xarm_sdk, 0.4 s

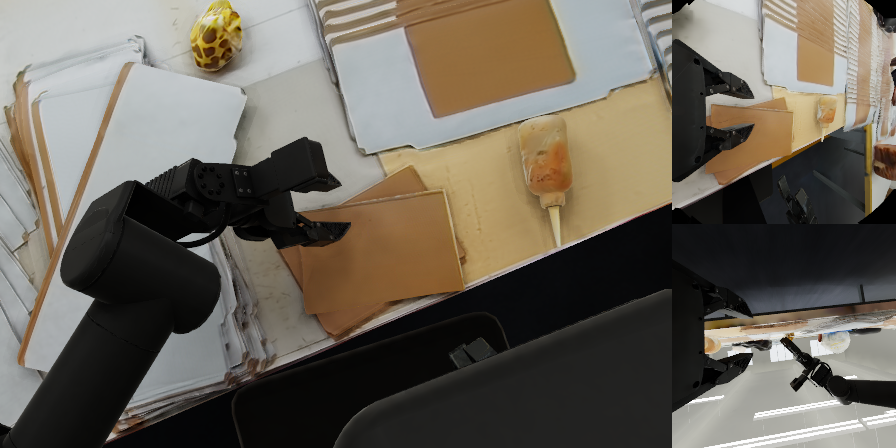R 109 -97 38, 95 30 -4, 8 -11 99, 68. L 322 13 47, -5 -64 -77, -100 3 3, 51. Camera 158 56 857, 17 -5 -98, -26 -97 0
right.set_servo_cartesian([109.1, -96.9, 37.7, 92.5, -7.3, 107.3])
right.set_gripper_position(533)
left.set_servo_cartesian([321.6, 13.4, 47.4, 177.5, -39.7, -90.3])
left.set_gripper_position(399)

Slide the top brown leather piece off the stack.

right.set_servo_cartesian([108.8, -81.1, 22.4, 91.0, -2.8, 109.0])
right.set_gripper_position(269)
left.set_servo_cartesian([321.0, 13.0, 47.0, 177.4, -39.6, -90.4])
left.set_gripper_position(397)
